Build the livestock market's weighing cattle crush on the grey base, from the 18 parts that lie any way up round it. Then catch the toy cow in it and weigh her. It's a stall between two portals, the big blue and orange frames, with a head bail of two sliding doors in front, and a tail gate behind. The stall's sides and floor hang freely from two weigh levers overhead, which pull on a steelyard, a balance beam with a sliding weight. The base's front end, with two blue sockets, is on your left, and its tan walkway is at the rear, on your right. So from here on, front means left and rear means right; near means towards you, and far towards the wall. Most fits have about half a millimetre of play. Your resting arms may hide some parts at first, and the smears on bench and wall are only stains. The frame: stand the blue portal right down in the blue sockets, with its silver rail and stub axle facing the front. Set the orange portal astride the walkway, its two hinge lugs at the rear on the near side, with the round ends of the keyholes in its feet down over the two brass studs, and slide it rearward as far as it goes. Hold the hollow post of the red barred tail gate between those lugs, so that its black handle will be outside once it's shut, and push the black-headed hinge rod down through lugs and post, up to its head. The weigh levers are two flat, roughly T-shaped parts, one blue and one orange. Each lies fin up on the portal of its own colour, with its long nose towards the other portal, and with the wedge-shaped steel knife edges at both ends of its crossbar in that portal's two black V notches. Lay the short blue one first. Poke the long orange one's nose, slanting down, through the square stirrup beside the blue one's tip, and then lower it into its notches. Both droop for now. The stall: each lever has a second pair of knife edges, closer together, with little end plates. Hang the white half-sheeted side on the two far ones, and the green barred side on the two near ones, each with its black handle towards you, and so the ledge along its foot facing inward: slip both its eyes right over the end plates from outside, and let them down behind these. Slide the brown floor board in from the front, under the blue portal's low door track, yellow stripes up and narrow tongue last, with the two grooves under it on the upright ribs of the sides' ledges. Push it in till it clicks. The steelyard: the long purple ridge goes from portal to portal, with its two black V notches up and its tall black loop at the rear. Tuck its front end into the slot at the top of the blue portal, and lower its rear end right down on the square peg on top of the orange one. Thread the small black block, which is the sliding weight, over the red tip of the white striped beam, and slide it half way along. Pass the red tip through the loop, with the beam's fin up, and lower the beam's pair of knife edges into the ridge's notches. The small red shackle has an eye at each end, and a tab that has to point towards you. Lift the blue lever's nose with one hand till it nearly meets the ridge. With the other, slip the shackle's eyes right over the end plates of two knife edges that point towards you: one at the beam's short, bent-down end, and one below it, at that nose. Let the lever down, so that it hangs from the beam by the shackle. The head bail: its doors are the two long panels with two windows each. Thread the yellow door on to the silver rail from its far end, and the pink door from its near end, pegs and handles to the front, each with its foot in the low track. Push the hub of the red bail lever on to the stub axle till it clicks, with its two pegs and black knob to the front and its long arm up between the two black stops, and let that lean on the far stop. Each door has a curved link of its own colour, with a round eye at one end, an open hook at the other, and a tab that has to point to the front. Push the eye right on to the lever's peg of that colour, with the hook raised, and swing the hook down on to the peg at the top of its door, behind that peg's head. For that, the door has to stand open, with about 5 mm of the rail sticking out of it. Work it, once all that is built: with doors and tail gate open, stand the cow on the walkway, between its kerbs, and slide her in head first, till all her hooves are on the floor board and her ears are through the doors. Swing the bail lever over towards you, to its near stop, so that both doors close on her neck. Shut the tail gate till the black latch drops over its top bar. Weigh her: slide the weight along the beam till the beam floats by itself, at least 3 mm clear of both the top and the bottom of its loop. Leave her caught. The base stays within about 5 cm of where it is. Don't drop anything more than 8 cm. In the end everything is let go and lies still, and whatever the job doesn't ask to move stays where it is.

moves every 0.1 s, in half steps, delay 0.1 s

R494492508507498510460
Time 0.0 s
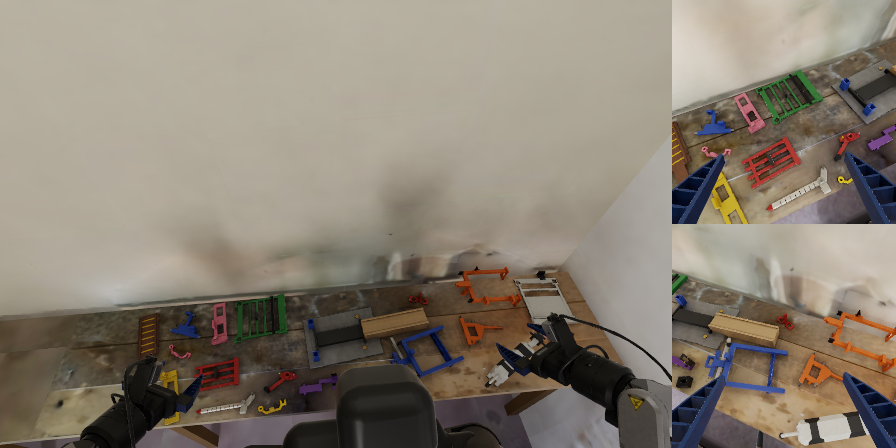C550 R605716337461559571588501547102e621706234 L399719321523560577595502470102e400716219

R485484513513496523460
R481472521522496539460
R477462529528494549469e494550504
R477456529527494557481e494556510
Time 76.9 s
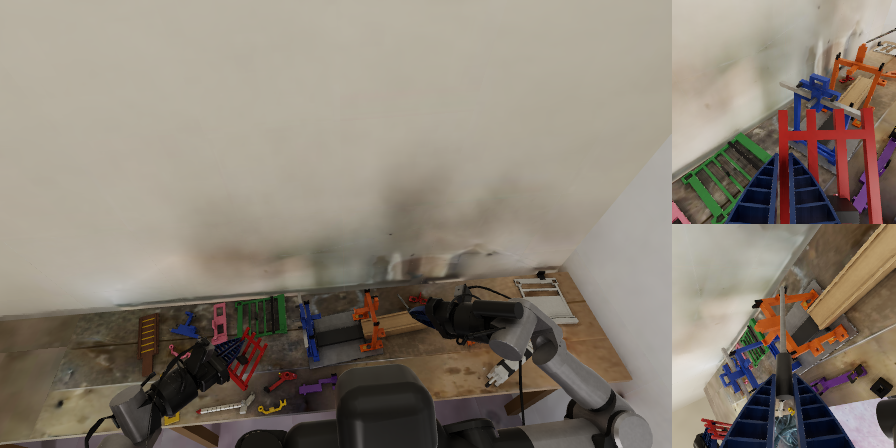C550 R547728358444568547558573463014e630706285 L428734345561533572576500435008e396673242

R544504494547466484490
R544506494547466482490
R544506494547468480490
R544508496547468480490
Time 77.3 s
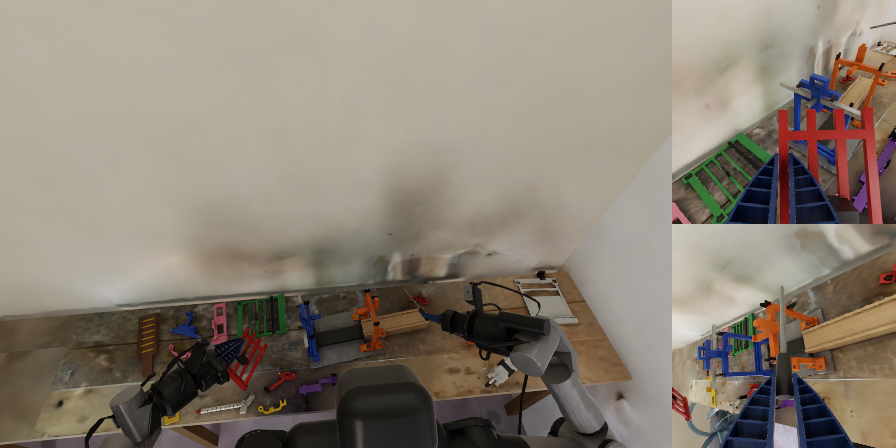C550 R556729357439558554573568509014e628726277 L428734345561533572576500435008e396673242

R542508498549470480490
R540508498549472482490
R536512498549472482490
R532514498549472482490
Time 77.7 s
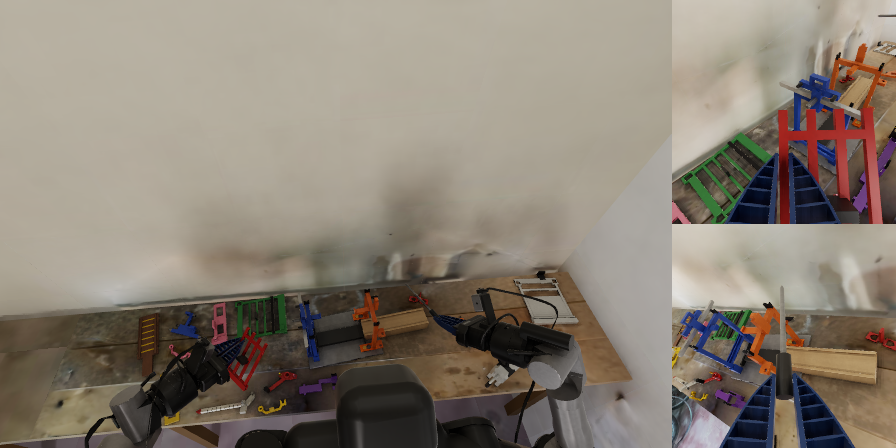C550 R564730357434547559576543550014e621740271 L428734345561533572576500435008e396673242

R526514499549476482490e463546474
R520514501547478482490e463542480
R514514501535484488490
R508510500526488491490
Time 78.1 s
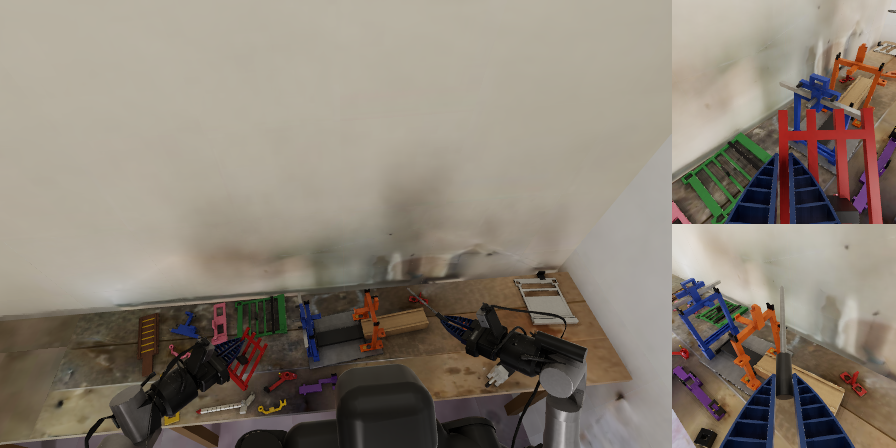C550 R569733357429536561568509573014e614749266 L428734345561533572576500435008e396673242

R502506500514494497490
hold
hold
hold
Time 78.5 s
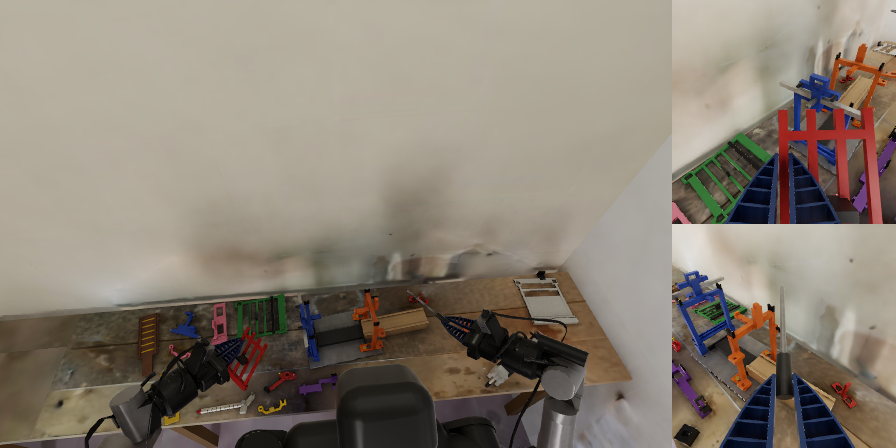C550 R569734357428532562565500576014e611752266 L428734345561533572576500435008e396673242

hold
R498492500490502509490 L500504500512496503493
R496484502481504519490 L498506500524492505493
R491472512471506529490 L490514498530494507493
R489464521460508538490 L480520501536496510493
R486462533454508538490 L486524499537494514493
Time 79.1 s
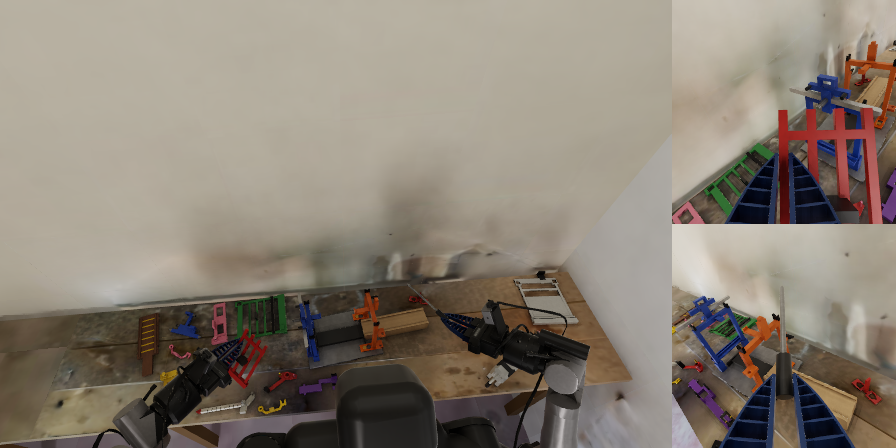C550 R568730358425530559566526571014e614749269 L426736345557522579577518439008e394678240

R486462539450508538490 L492526496537490516493
R482464543446508533490 L498522492535484516493
R482468547444508531490 L500522492531480518493
R478472547445510527490 L506518494525478517493
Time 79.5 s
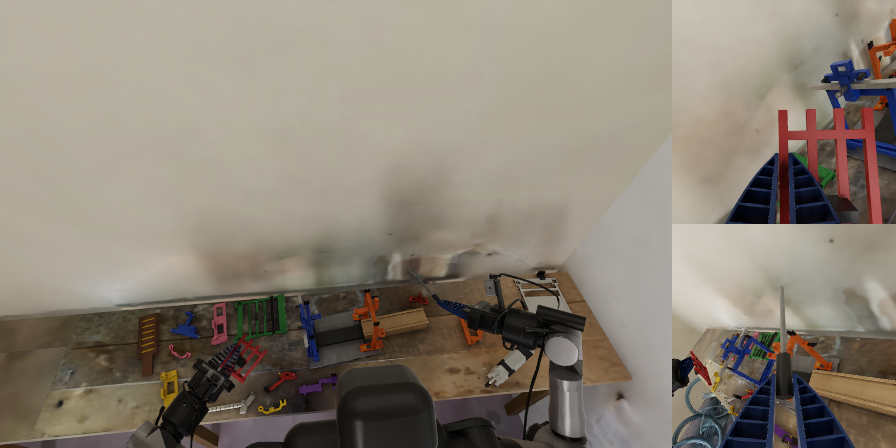C550 R564722366420530553556567548014e621739279 L424741345547506588577545456008e390687240

R478474547443512523490 L508518496521476515493
R474478539441512519490 L512512497517478511493e487526521
R474482533441512517490 L514512499514482509493e484522533
R473486525441514513490 L518512497510486508493
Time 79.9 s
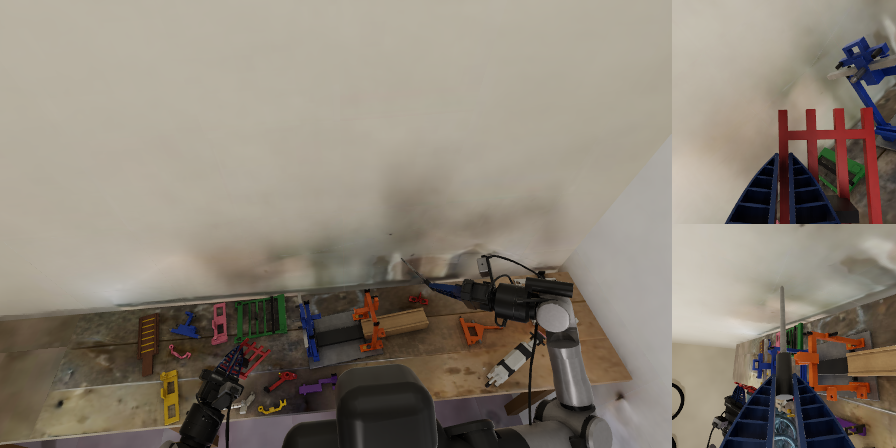C550 R559717375419537545544589507014e625725290 L425744344531496595576561477008e388694241

R471488519439518509490 L518508497510490508493
R470492506440520505490 L520506497510492508493
R470496500440520503490 L520506497512490509493
R468502492440522499490 L545512488519494515493
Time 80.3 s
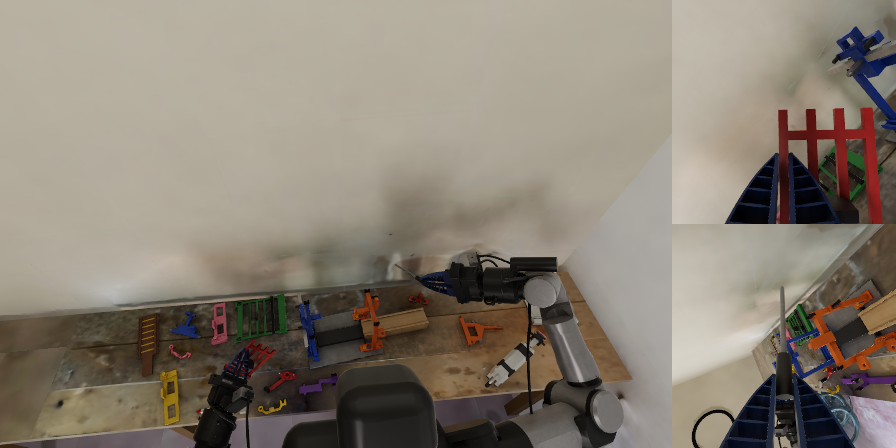C550 R553715377421549536534585460014e626710297 L428747344524492597572569488008e388703242

R467504486442524495490 L567518479525498521493
R467506478444526493490 L595524477525504519493
R465508474444528491490 L617524474525512515493
R464512468447528485490 L623516482522516507493
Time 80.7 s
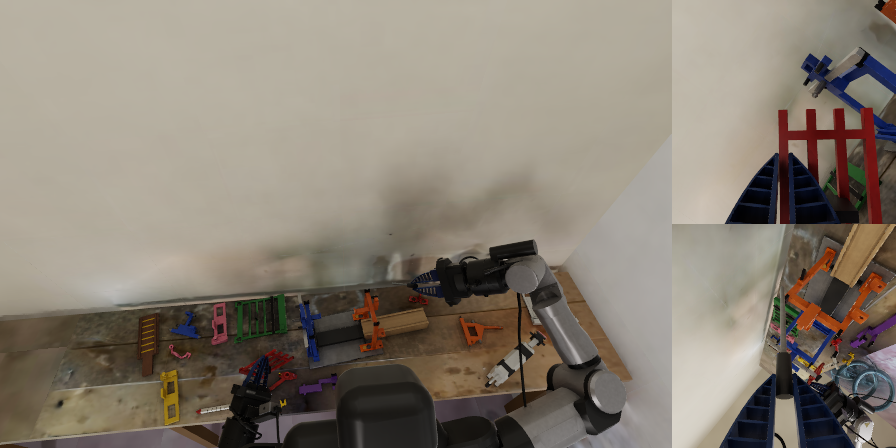C550 R546717374428565525523556420014e624699304 L445751339528479594560580500008e393724234

R462512466449528483490 L623512492516518503493e546596502
R460514466451530484490 L626504502512522501493e541584514
R462518466451532482490 L626500508508526500493
R456524466461526480490 L626498512506526504493
